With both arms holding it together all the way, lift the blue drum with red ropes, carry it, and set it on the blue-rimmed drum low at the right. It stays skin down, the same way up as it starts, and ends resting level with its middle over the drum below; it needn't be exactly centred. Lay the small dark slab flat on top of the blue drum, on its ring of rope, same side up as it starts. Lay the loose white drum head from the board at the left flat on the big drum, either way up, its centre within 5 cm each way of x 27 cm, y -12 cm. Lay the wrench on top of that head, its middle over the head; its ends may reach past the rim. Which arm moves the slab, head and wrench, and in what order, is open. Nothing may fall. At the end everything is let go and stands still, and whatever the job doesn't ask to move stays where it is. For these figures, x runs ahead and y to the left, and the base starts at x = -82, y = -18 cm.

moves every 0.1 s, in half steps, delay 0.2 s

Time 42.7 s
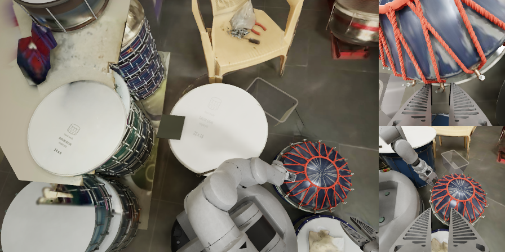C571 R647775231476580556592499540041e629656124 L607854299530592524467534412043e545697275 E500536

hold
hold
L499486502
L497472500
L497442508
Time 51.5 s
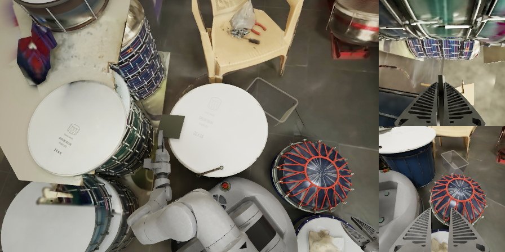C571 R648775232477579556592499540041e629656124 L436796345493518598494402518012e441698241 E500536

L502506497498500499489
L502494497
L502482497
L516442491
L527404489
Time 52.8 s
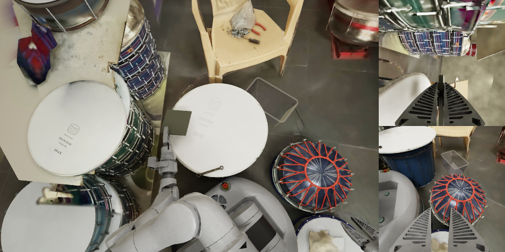C571 R648775232477579556592499540041e629656124 L447774342492519598493402519011e431683227 E500536

hold
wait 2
L550512501500506497490e508514506
L678538500497524491490e535552517
L831544497498544482490e571592535
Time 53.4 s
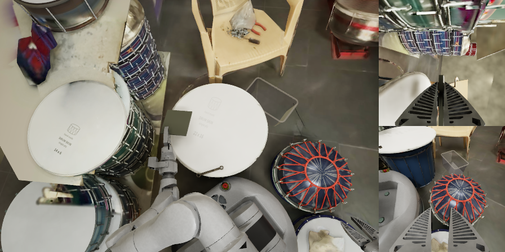C571 R648775232477579556592499540041e629656124 L449774342493519598493402519011e432685228 E500536

L733520502502530487490e554566528
L767484499508534486490e567570537
L865454469511550484490e595586549
L753452484511534484490e570558536
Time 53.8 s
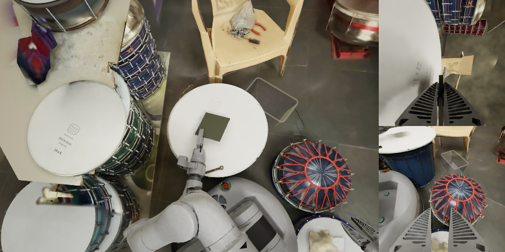C571 R648775231477579556592499539041e629656124 L500781339519520596490403522011e442697232 E500536

L689436488514524488490e560542532
L669446474511524491490e554534528
L599460491507514493490e532520517
L520488506
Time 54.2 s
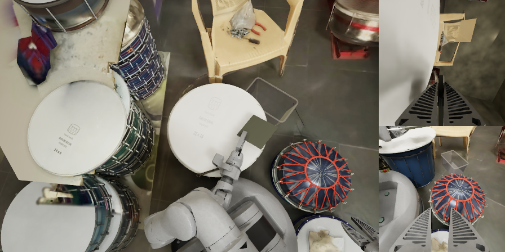C571 R648775231477579556592499539041e629656124 L552772333544510589487402518011e455708239 E500536

hold
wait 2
L520504499500504500490e509506504
L573514492499516502490e529516515
L646528479499532504490e556528529
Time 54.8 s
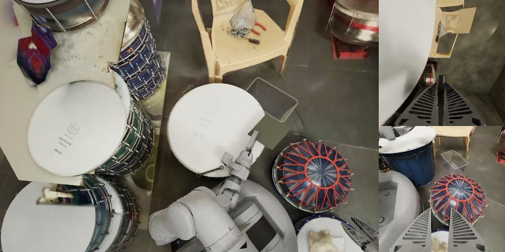C571 R648775231477579556592499539041e629656124 L560769332548508587486402516011e459710241 E500536

L707538461500544507490e584536544
L744548443499554512490e605536556
L755556427501562520490e618528565
L743566413504564529490e626518568
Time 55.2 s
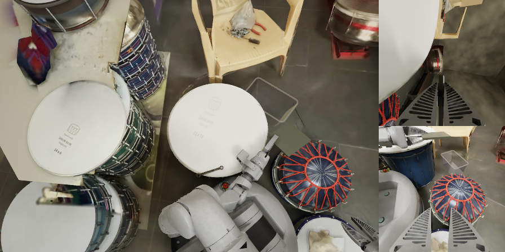C571 R648775231477579556592499539041e629656124 L591777327567512573498402519011e471715247 E500536

L711572413506560533490e627506569
L668572422507554536490e618494565
L624564437509546536490e602486556
L581548457509534528490e578484542
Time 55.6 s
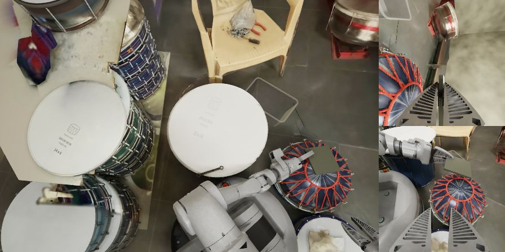C571 R648775231477579556592499539041e629656124 L640797307588533535533406508011e496718261 E500536

L546526476506520516490e548488526
L522506489501510506490e522494510
L510500492
L503498495
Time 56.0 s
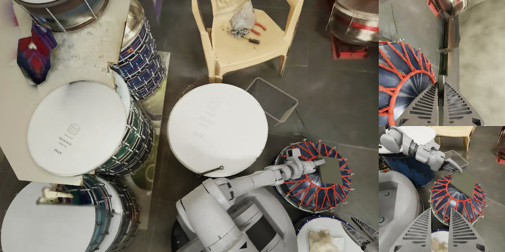C571 R648775231477579556592499539041e629656124 L650804302587544523546411497011e508716268 E500536

L502498494
L502498494
L501500496
hold
hold
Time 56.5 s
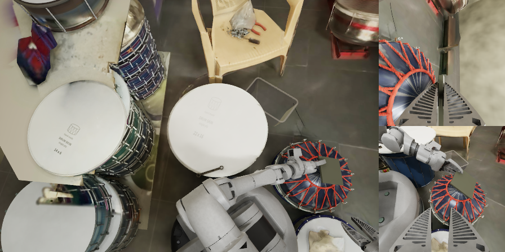C571 R648775231477579556592499539041e629656124 L651804302587545522546411497011e508716268 E500536

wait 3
L500510500
L502522501
L505526503
L507524505
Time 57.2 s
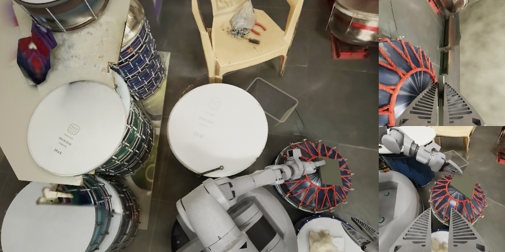C571 R648775231477579556592499539041e629656124 L651806301587545521546411498011e510715268 E500536

L505522506
L505520506
L505508506
L507498505
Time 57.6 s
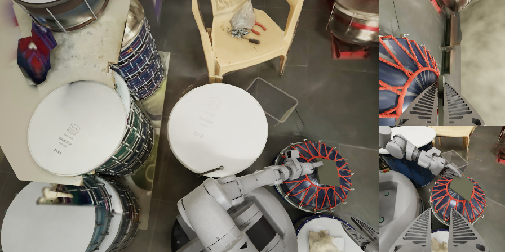C571 R648775231477579556592499539041e629656124 L651813301587545521546411498011e517713270 E500536

L498504503502498501514
L493510503502498501509
L482516502500500507520
L477514501498500513513
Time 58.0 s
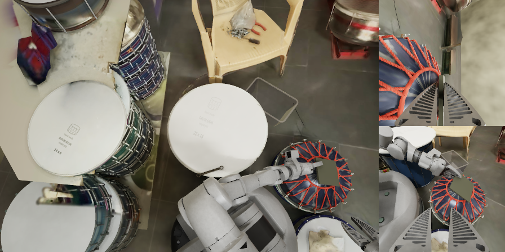C571 R648775231477579556592499539041e629656124 L651814301587545522546411498016e519712271 E500536

L480510498498500510507
L477510498
L471510499
L467512499498500503500
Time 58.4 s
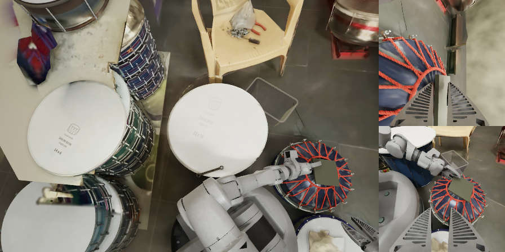C571 R648775231477579556592499539041e629656124 L647816301584551521552415499032e514714270 E500536

L468512497
L476510500
L474506499
L471498499
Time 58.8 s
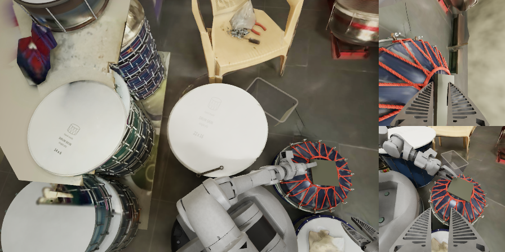C571 R648775231477579556592499539041e629656124 L642818300583552520553415499032e509715269 E500536

L465502498
L468504497
L469474496499500502505
L469442493499500502505
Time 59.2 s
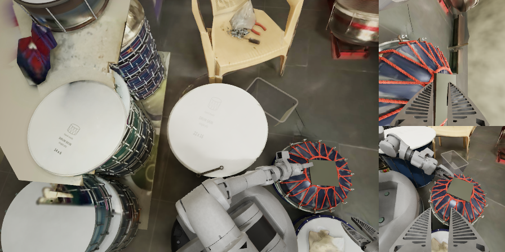C571 R648775231477579556592499539041e629656124 L637818300583552520553415499032e503716267 E500536

L477412494501490498521
L486396495502482497519
L485396529503478495509
L477406562506478495500
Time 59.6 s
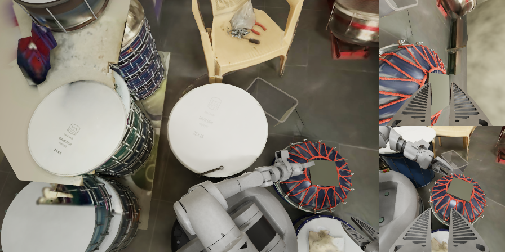C571 R648775231477579556592499539041e629656124 L633801299582551526553415501053e489718262 E500536

L475410575506478495500
L476408573505478496500
L478406574505478496500
L478406574505478493500
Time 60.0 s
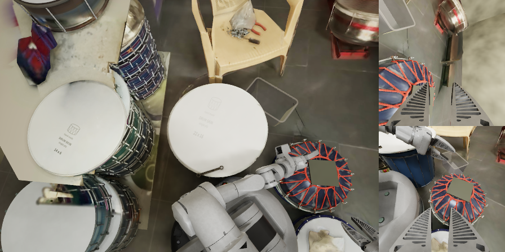C571 R648775231477579556592499539041e629656124 L629782313579547540549413506053e483718256 E500536

L478406574505478493500
L478406574505478496500
L486444544502488497500
L497478515
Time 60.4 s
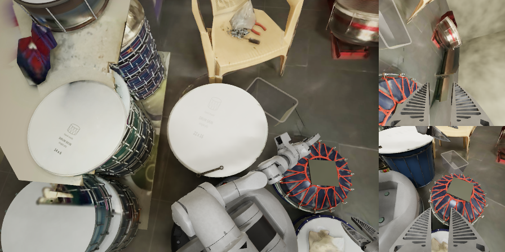C571 R648775231477579556592499539041e629656124 L624763328573544553546412510053e482718254 E500536

hold
hold
B499499506
B497498511
B495496516
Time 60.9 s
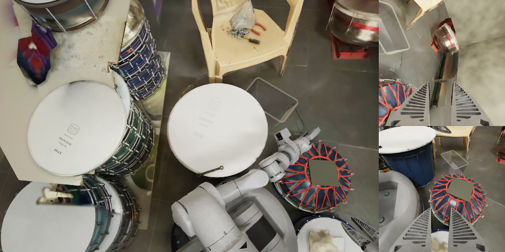C571 R648775231477579556592499539041e630656124 L624761330573543554545411510053e482718253 E500536

B493495519
B492494520
B491494520
B491494520
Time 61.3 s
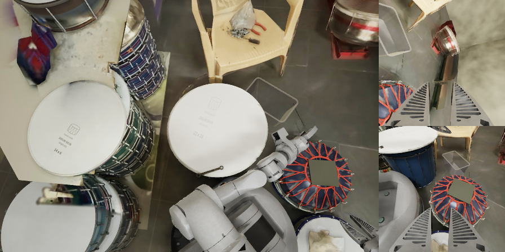C571 R647775233475579556591499542041e631656126 L620760331571543556544411512053e480718252 E500536

B491494520
B491495520
B491495520
B490495520
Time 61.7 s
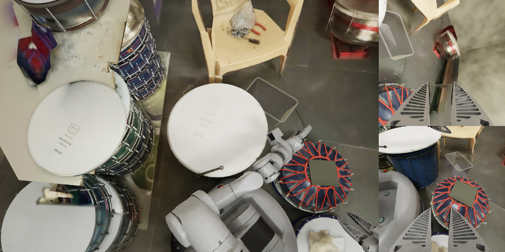C571 R645775236473579554589499545041e634656128 L614760333569543559544411513053e478718247 E500536

B490495520
B490494520
B490494520
B490494520
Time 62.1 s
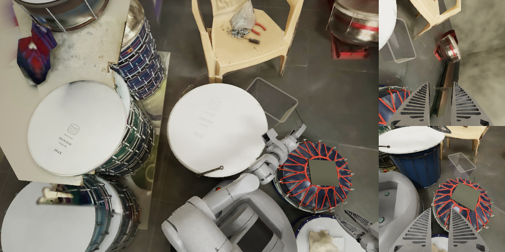C571 R642775239470579553587499549041e636656130 L607760334566543562543411515053e475718242 E500536

B490495520
B490495520
B491495520
B491495520
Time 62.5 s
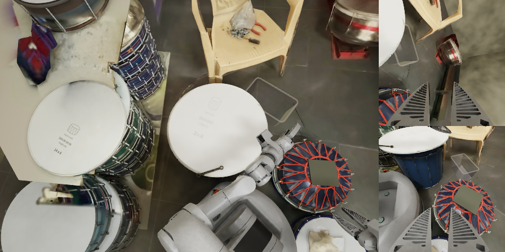C571 R640775241468579552585499553041e638656132 L601760335564543564542411517053e472718238 E500536

B491495520
B490495520
B490494520
B490494520
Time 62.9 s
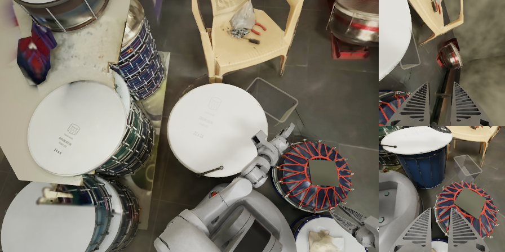C571 R638775243467579551583499556042e640656134 L595760335561543567542411519053e470718234 E500536

B490494520
B491495520
B491495520
B491495520
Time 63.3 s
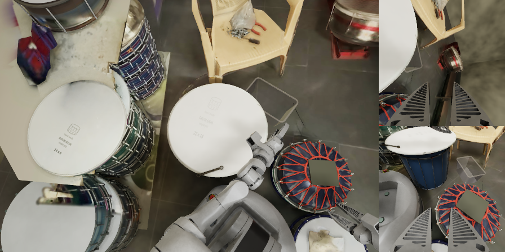C571 R635775245464579549580499560042e642656136 L588760335558543569541411521053e468718228 E500536

B491494521
B491494521
B491494520
B491494520
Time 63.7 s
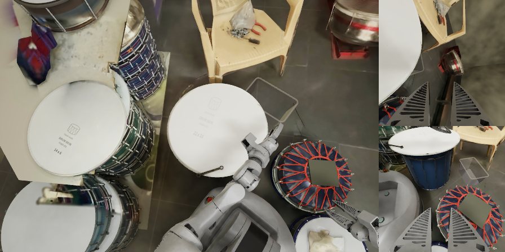C571 R632775247462579548578499563042e643656139 L582760336555543572540411522053e466718224 E500536

B491494520
B491493520
B491493520
B491493520
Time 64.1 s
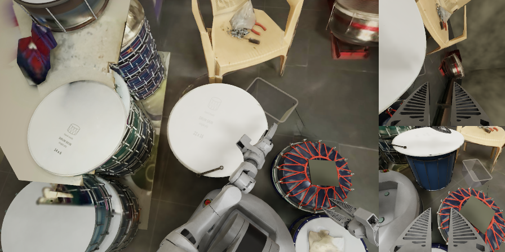C571 R629775249460579546575499566042e645656141 L575760335552543574539411524053e464718219 E500536

B492493520
B492493520
B492493520
B492492520
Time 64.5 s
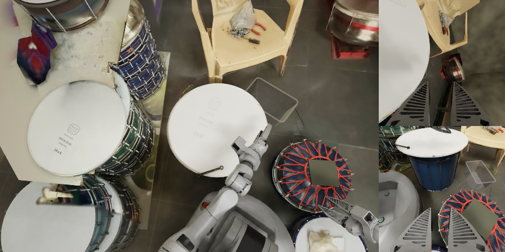C571 R626775251458579544572499569042e646656144 L569760335549543576538411525053e463718214 E500536

B492492520
B492492520
B492492520
B491493520
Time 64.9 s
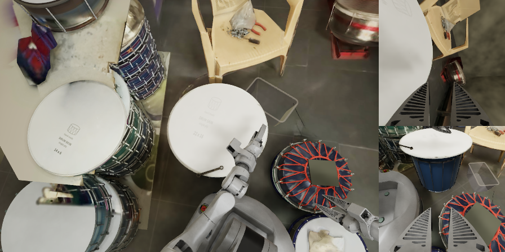C571 R624775252457579543570499572042e647656146 L563760334546543578537411527053e462718209 E500536

B491493520
B491493520
B492492520
B492492520
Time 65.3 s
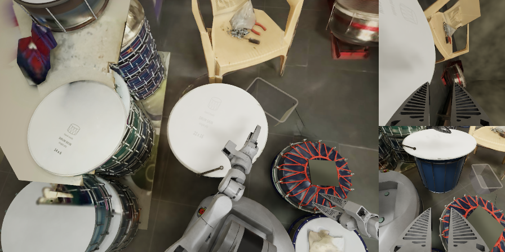C571 R621775254455579541567499574042e649656149 L557760333543543579536411528053e460718204 E500536

B492492520
B491492520
B491493520
B491493520
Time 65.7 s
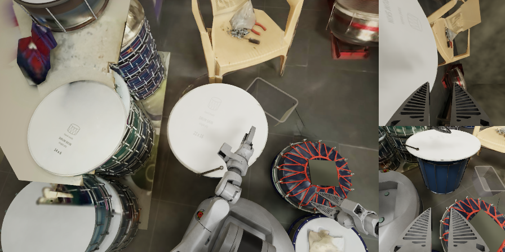C571 R618775255454579539564499577042e650656151 L551760332540543581535411530053e460718199 E500536

B491493520
B492492520
B492492520
B492492520
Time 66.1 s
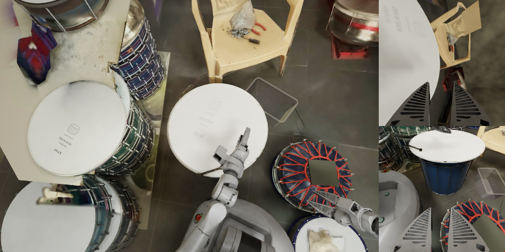C571 R614775257452579537560499580042e651656154 L544760330536543583533411531053e459718194 E500536

B493494514
B495496509
hold
hold
